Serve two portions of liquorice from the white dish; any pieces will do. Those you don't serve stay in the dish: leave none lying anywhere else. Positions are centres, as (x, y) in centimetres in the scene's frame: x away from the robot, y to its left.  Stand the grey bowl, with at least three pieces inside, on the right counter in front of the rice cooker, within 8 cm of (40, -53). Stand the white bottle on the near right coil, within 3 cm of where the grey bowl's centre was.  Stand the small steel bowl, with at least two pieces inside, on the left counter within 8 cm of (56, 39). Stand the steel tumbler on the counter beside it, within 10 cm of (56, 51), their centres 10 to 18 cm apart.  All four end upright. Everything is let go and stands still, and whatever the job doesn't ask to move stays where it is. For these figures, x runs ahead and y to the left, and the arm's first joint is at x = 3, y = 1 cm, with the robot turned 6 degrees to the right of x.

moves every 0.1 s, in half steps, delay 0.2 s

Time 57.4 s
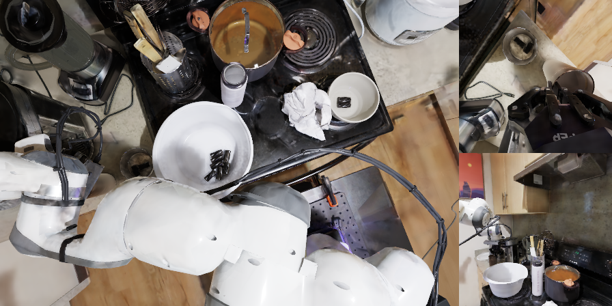C587 R401696244499600498455497411008e513594218

R502510499
R502510499
R502510499
R502510499
R502510499
R502510499
R502510499
R502510499500500500523
R502510499500498500523
R502508499500498500522
R500498500500500500513
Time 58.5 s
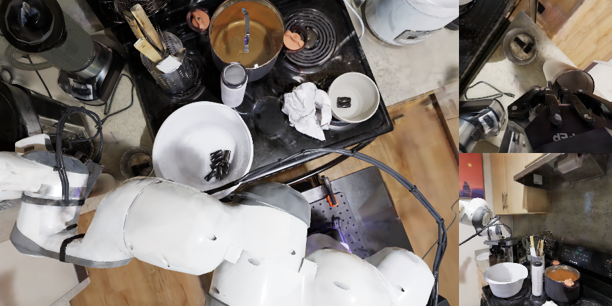C587 R401698243499600497455497411017e513595218

R499484504500500500505
R498478506
R498478506
R499480504
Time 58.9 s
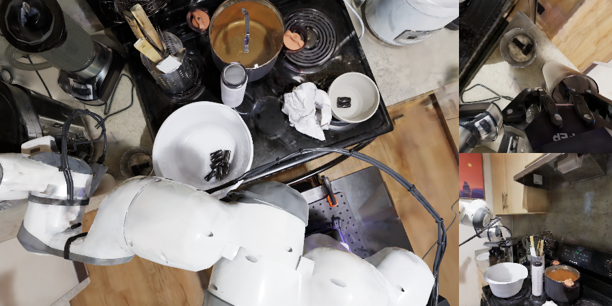C587 R401700243499600497455497411031e513595219

R504488501
R506494500
R507500498
R505502497
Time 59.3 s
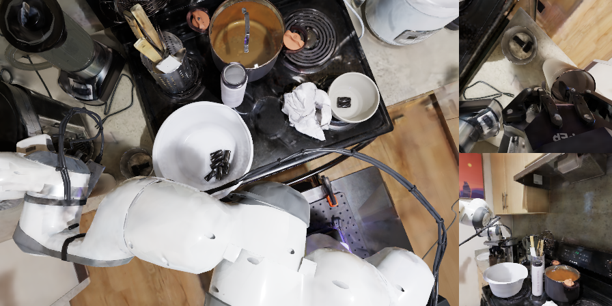C587 R401697244498600498455497411031e513595218

R507480498
R507456498
R515424498498494501500
R524402497496488505500
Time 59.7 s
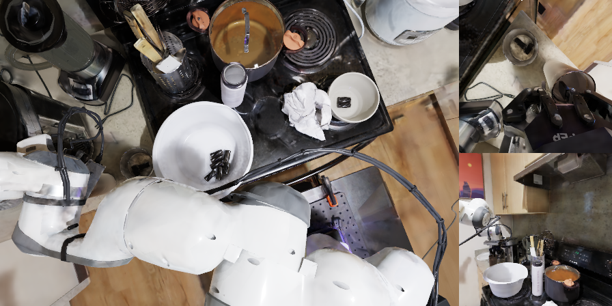C587 R402695244500600498455498411031e515592218

R562396494491476508500
R601400491486466510500
R647424491484452512494
R676442493483444516494
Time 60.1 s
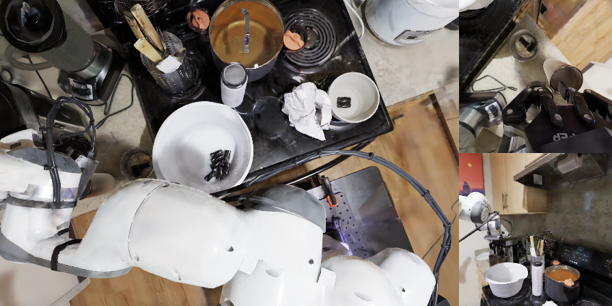C587 R405681245497600496462495407031e521585217

R688470493483438520500
R695490491485434523500
R693514492486432525500
R686528494485430527500
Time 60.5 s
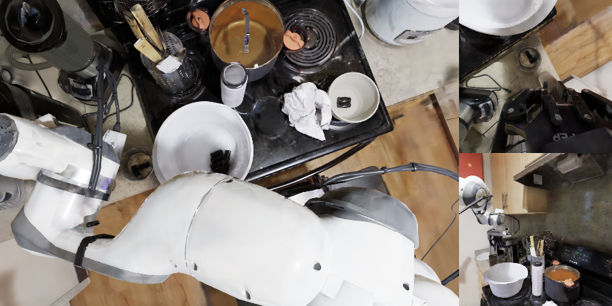C587 R428672246493598483492482402025e539570216

R679550496487432528500
R673566496489434528500
R658588496490438526500
R647604497490440524500
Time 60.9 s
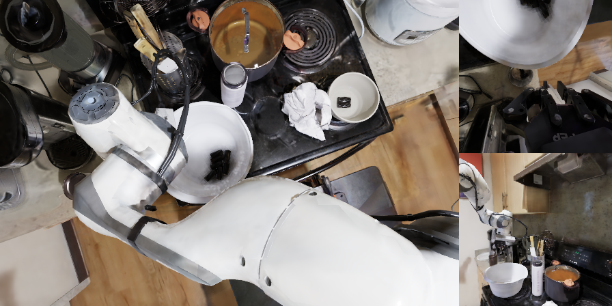C587 R454677246490594468530472409025e552562211

R623610496493450523500
R601610498494460521500
R571594494497474518500
R547580491498482514500
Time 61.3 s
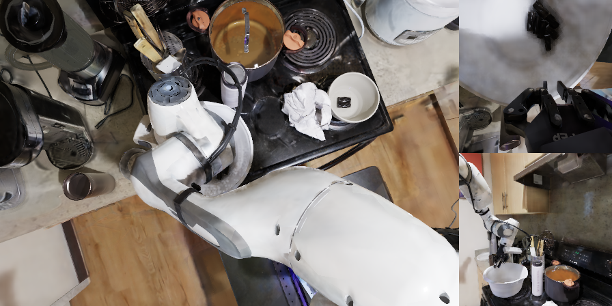C587 R475691246493591460557471423025e557561211

R521554494499492510500
R505532497501496509500
R498518501502500507500
R496512505502500507500
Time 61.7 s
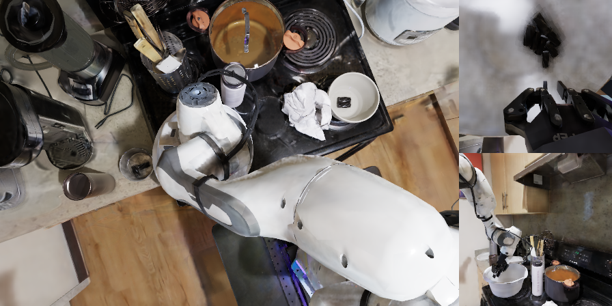C587 R482700244493590457563471428025e557562215

R496512505502502507500
R496512505503502505500
R499510504
R499508502
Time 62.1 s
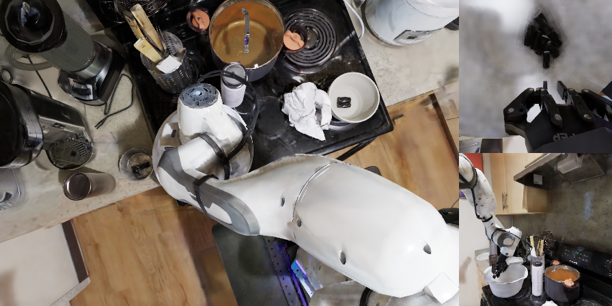C587 R481700245492590458564472428025e557562215

R500504500
hold
hold
hold
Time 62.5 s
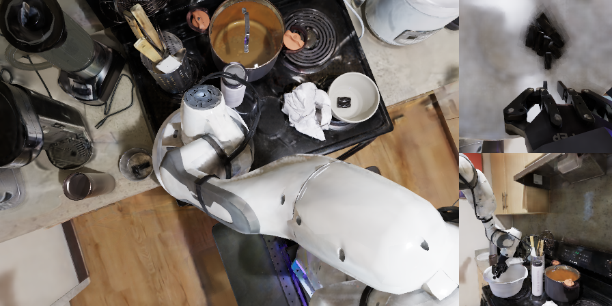C587 R481701245490590458564473428025e557562215

hold
R504528499
R509556499
R514574494
R517580493
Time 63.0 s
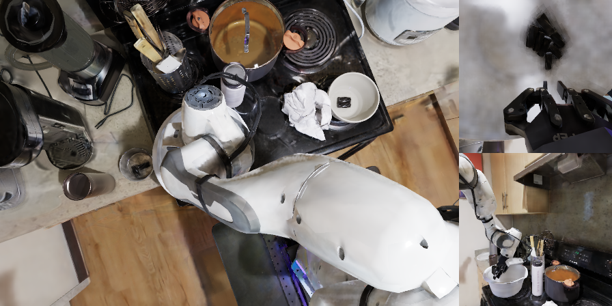C587 R482703245490590459563474427025e557563217

R516570495
R514558496
R509542499
R509532499
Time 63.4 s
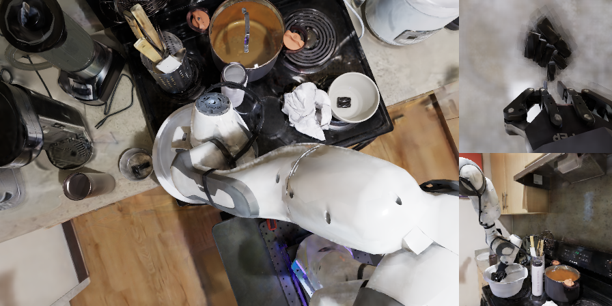C587 R484714243488590457563473427025e556567223

R511524499505496497500
R513520498505496497500
R513514498505496497500
R511510499503496497500
